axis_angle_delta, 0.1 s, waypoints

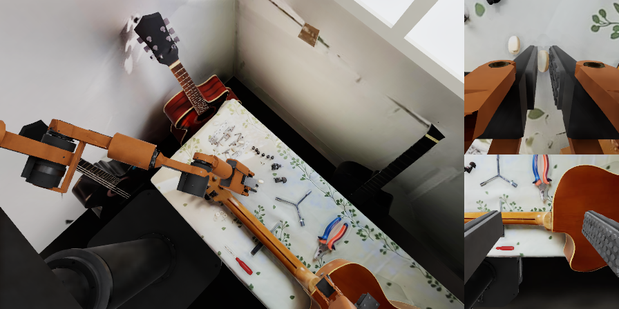R 377 -401 311, 24 2 -97, -1 -100 -2, 72. L 453 -103 22, 23 -37 -90, -89 -46 -4, 10. Camera 318 -137 979, 17 17 -97, 70 -71 0

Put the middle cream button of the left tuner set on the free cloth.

right position: 0.1 0.0 0.0; rotation: 0.09 -0.94 0.33 0.1
left position: 0.0 0.0 0.0; rotation: -0.90 0.05 0.43 0.1; gripper: 2.3
